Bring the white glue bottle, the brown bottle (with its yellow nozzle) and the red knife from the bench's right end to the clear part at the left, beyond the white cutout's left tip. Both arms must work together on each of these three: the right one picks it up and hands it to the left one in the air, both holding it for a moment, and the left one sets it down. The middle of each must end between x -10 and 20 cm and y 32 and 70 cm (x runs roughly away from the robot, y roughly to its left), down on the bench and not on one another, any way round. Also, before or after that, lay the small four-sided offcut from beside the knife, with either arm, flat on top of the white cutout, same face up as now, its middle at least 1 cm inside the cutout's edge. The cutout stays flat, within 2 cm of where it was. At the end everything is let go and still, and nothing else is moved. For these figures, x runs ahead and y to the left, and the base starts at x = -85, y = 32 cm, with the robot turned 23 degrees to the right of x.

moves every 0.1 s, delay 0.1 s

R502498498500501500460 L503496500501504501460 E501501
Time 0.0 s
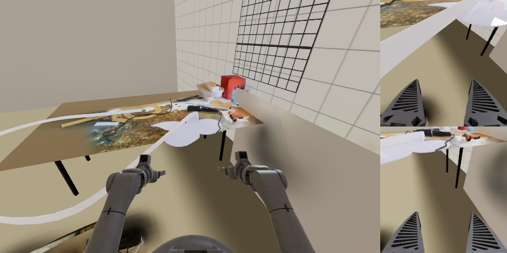C529 R558659412496565576600503502119e552598265 L449663408499568573600499502119e439599264 E500530

R503495496500502500460 L506491499501507502460
R506495493500503500462 L505488498501508503460
R507495492500503499487 L505488498501509504481
R508495491500503499495 L505489498502509504490
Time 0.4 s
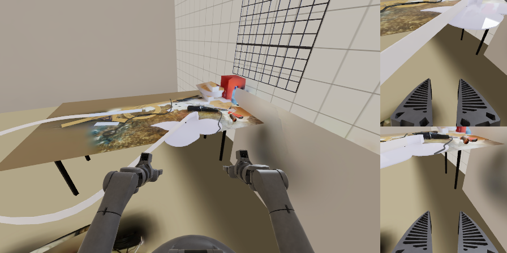C529 R559656411498564576600503500064e551598264 L452659408505566575600502492061e435598263 E500530

R507495491499503500500 L504489497502509504500
R508495491499504500500 L505489498501509503500
R509494491500504499500 L505488499501509503500
R509495490500503499500 L506488498502509504500
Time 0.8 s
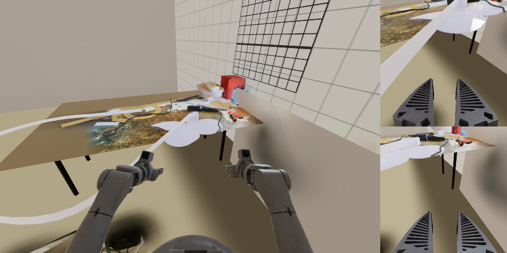C529 R561652408501564577600503496061e549598262 L455655407512565575598506479056e428596263 E500530

R509495490500503499500 L506487499502509504500
R510495490500504499500 L507487499502509503500
R510495489499504500500 L507486500502509503500
R509495489499504500500 L508486500502509503500
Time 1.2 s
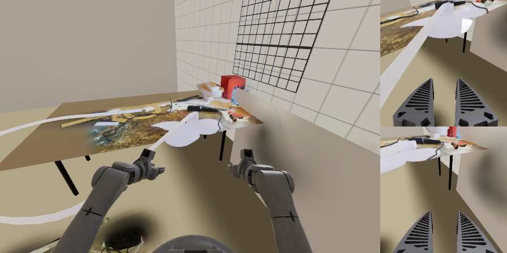C529 R564649405505563577600502492061e547598259 L459651406518564574594511467056e421594263 E500530

R509495490500504499500 L508486500503510503500
R509496490500504499500 L508485500503510503500
R509496489500503500500 L508486500502509504500
R509495489500503500500e502501493 L509486500502509503500
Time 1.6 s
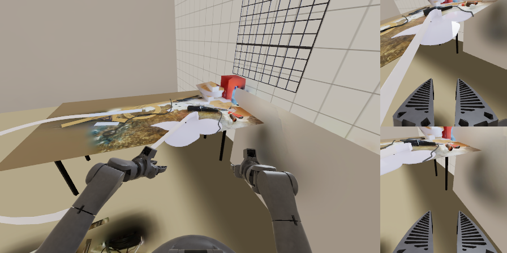C529 R566645402509563577599502487061e545598257 L462646405526563573588516455056e415590264 E500530

R509495489499504499500 L509486501502509503500
R508495490499504499500 L510486500502510503500
R505495490500503500500 L510485500503510503500
R506496490500503500500e501501492 L509486500503509503500
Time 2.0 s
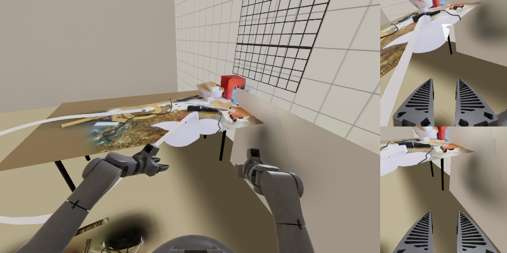C529 R570642399513562577598501482061e544598255 L466641404532563570580521444056e410586267 E500530

R508496489500503499500e502501492 L510486500502509503500
R508495489500503499500 L510486500502510503500
R506496489500503500500 L509485501503510503500
R506496489499503500500 L509487500503509504500
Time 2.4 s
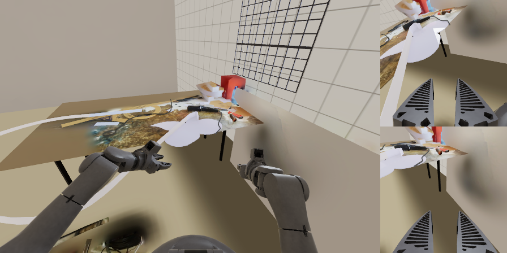C529 R573639396517562577598501478061e544598252 L470637404539563567571526435056e405582269 E500530

R508496489499503499500 L510488499502509504500
R509496489500504499500 L510486500502510503500
R509496489500504499500e503501492 L509485501503510503500
R508496490500503500500e505502493 L508488501502509503500
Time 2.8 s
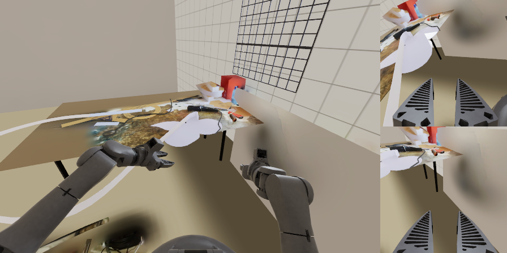C529 R576637392521561576596501473061e542598250 L475632402545563563561530426056e402578272 E500530

R507495490500502499500 L509489500502509503500
R508496489500503499500 L508488501503509504500
R508497489500504500500 L509488500503509504500
R508496489500504500500 L509488500502509503500
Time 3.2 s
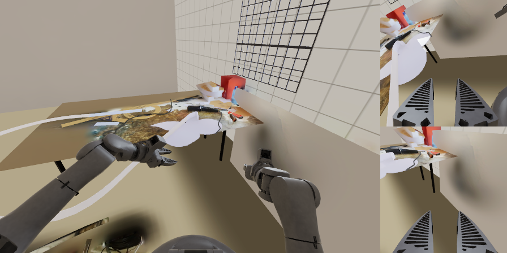C529 R579634389524560576595501469061e543598247 L480628401550564558549535420056e399573276 E500530

R508496489499503500500e503501494 L509488501502509503500
R509497488499503499500e505502494 L508488501503509504500
R511497489500503499500 L509488501503509504500
R508497489500503500500 L510488500502509503500
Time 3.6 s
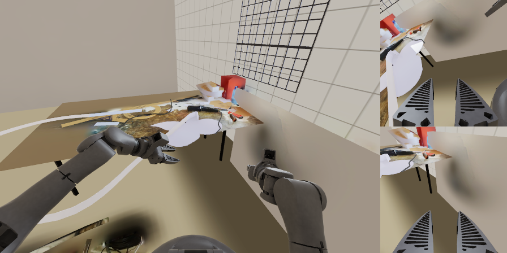C529 R582632385528560575594500465061e542598245 L484625400555565553537538415056e398569280 E500530

R509496489500504500500 L509488501502509503500
R509496489500504499500 L509488501503509503500
R510497488500504499500e505501492 L510489501503509503500
R508497489500503500500e507502492 L510490500502510504500
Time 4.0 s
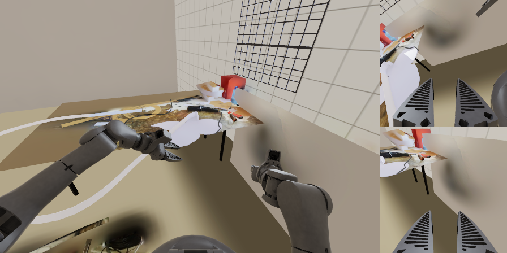C529 R585630381532560574592500460061e541598243 L489621399559566547524542412056e398566284 E500530

R509496490500503499500 L510489501502510504500
R511496489500504499500 L510487502503509503500
R509497489500503500500 L511488501503509503500
R509497489500503500500 L512490500502509503500
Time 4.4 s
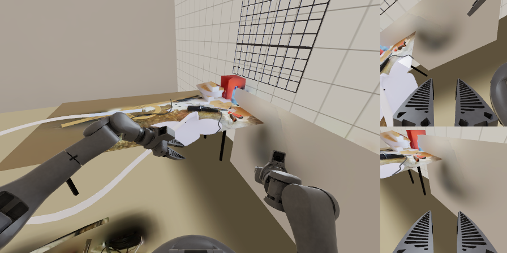C529 R588627377535559573590500457061e542598240 L493618398562568540509545411056e399562289 E500530

R510498489500504499500e506501492 L512490500502509502500
R508500491e509502493 L508492501502505501500
R507499494 L507494501502505502500e499488510
R507499493500502500500 L509495499501506502500e500485512
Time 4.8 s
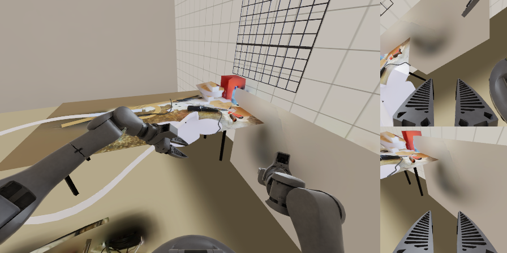C529 R590626374538559572589500454061e543598238 L498616397564569535499546411056e400560293 E500530

R507499492 L506490504503506502500
R506499493500503500500 L507492502502505502500
R506500493 L507495500501505502500
R505499494501502500500e506501493 L507495501501505501500
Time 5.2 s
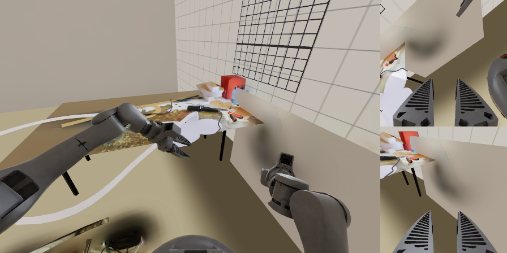C529 R593626371540559571587500451061e543598236 L501614396564570531490547413056e401555297 E500530

R505499494e506501493 L506495501502505501500e500487509
R505500496 L504496501501503501500e498487506
R504500497500501499500 L500493504502501501500
R504500497 L503496502501502501500
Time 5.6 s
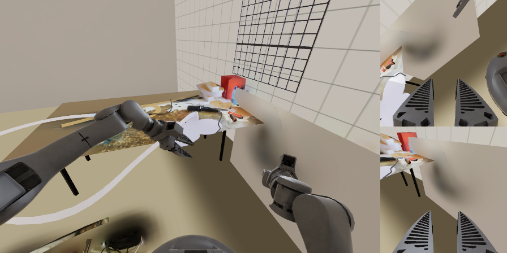C529 R594625370541558571587500450061e544598235 L503613396565571528485548414056e401553300 E500530

R504500496500502500500 L505498500501503501500
R504499496 L505497501501504501500
R505499496 L505498500501504501500e501488507
R505500495500502499500 L506497500501503501500e500487507
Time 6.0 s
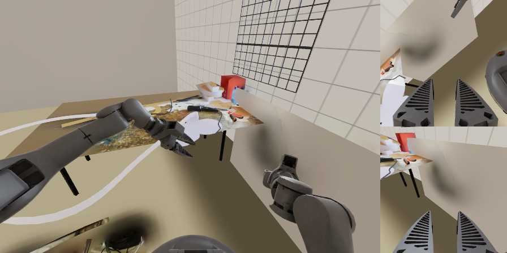C529 R595625369542558570586501449061e544598234 L505613395565572526481548415056e402551302 E500530

R504501495 L503493504502502500500
R503500496 L504495503501503500500
R504500496500501500500 L505497501501503501500
R504500495 L506497499501503501500
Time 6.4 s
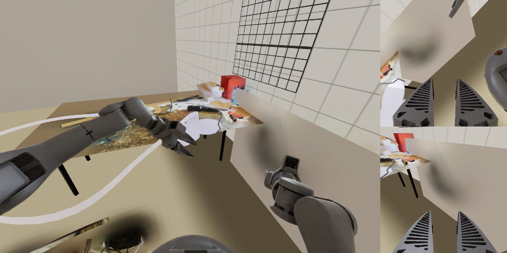C529 R596625368543557570585500448061e544597233 L506612396565572524477549416056e403548304 E500530

R505500495500502500500 L506498499501504501500e502489507
R503500497 L504498500e501490506
R503500498 L499493506
R502500499 L500496503
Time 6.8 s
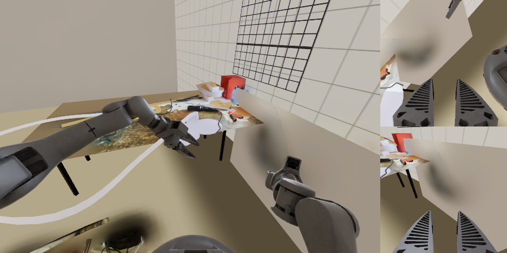C529 R597625367544558569585500447061e543597233 L508613395565573522473549417056e403546306 E500530

R502500499 L500498502
R502500499 L500498502
R502500499 L500498502
hold
hold
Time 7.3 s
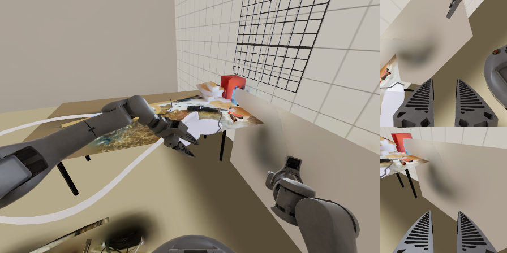C529 R597625366544557569584500446061e544597233 L508612395565573522473549417056e404546306 E500530

B504497503
B509495506
B513492508
B517490509
B519488509
B520487509
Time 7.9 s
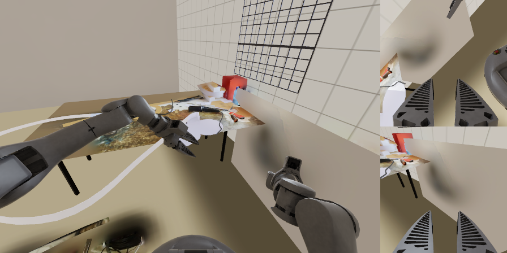C530 R597631366544557569585500447061e544603232 L508618395565573523474550417056e404552304 E500530

B520487509
B520487510
B520487510
B520487510
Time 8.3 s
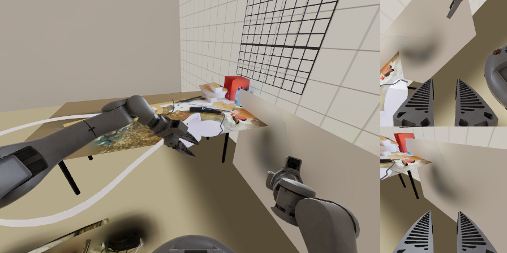C530 R602629367544557569585500447061e549601233 L513616395565573523474550417056e409550305 E500530

B520487510
B520487510
B520487510
B519487509
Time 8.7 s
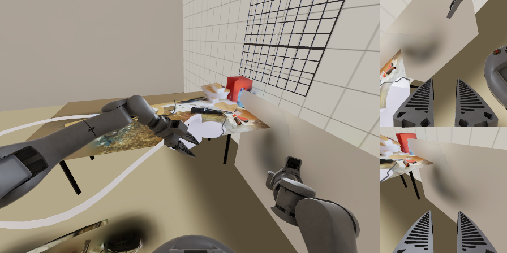C530 R596626367543557569585500447061e544598232 L506612394565573523474550417056e403546304 E500530

B519487509
B519487510
B520488510
B520487510
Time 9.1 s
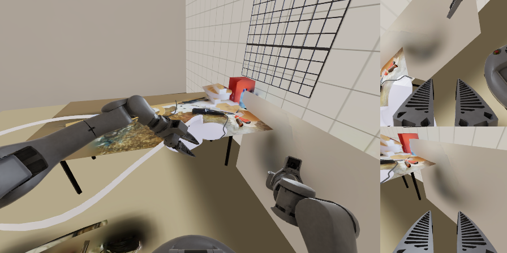C530 R597630367544557569585500447061e544602232 L507617395565573523474550417056e403551304 E500530

B520487510
B520487509
B520487509
B520487510
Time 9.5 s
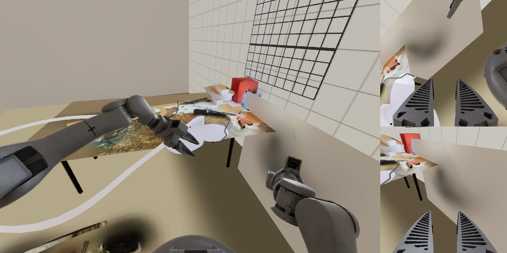C530 R601629362544557569584500446061e547601228 L512616391565573522473550417056e407550302 E500530

B520487510
B520487510
B520487510
B520487509
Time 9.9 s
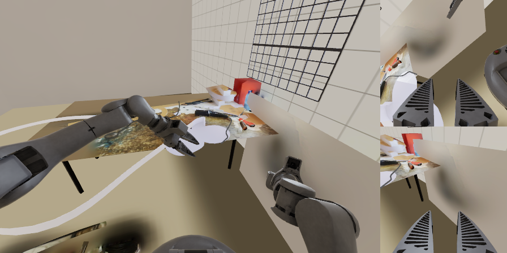C530 R597631368544557569584500446061e543603234 L507618397565573523473550417056e403552307 E500530

B519487509
B519487509
B519487510
B519487510
